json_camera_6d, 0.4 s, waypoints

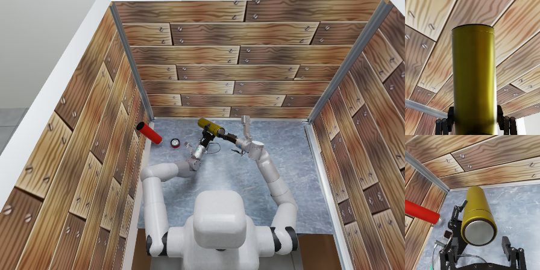R 128 -2 1223, -51 -31 80, 83 4 55, 69. L 57 -38 1326, 44 -82 35, -57 -56 -59, 65. Camera 1302, -2 -56 -83
{"right": {"position": [0.128, -0.002, 1.223], "rotation": [0.204, -0.949, -0.242, 0.833, 0.038, 0.552], "gripper": 0.069}, "left": {"position": [0.057, -0.038, 1.326], "rotation": [-0.687, -0.061, 0.724, -0.575, -0.564, -0.593], "gripper": 0.065}}

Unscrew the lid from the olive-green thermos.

{"right": {"position": [0.106, -0.016, 1.256], "rotation": [0.204, -0.949, -0.240, 0.832, 0.038, 0.554], "gripper": 0.070}, "left": {"position": [0.057, -0.038, 1.326], "rotation": [-0.687, -0.060, 0.724, -0.576, -0.564, -0.593], "gripper": 0.042}}
